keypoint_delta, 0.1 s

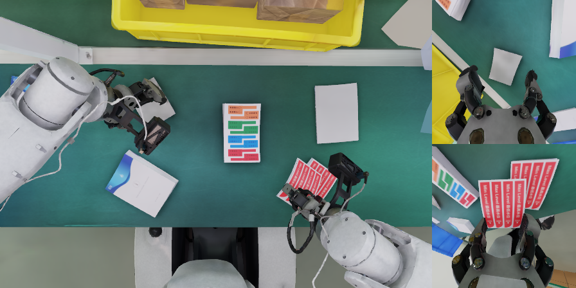R 186 787 -222, -22 97 12, 77 24 -59, 71. L -152 806 -32, 39 91 -14, -67 17 -72, 93. Camera 876, 0 99 -13, 100 0 0

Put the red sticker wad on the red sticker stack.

R505513489544514495515493520 L512505507473504512481514494
